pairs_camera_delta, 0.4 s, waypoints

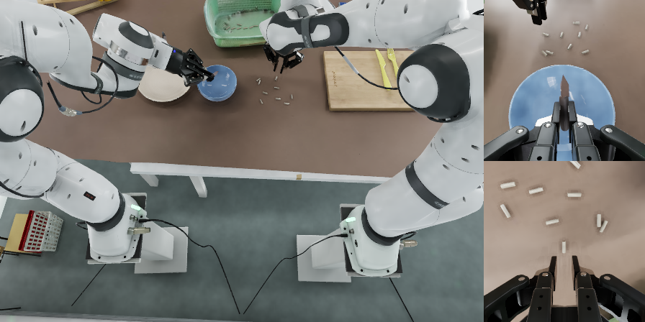R 127 -317 1068, -8 40 91, -92 -38 9, 21. L -105 -271 1005, 76 21 61, 4 93 -37, 11. Camera 923, 0 -37 -93

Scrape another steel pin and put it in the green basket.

R: position x=-3 y=+8 z=+25 rotation rx=+2.2 ry=+4.2 rz=-1.7 grip=-1 | L: position x=+0 y=+0 z=+0 rotation rx=-0.1 ry=+0.0 rz=+0.0 grip=-11
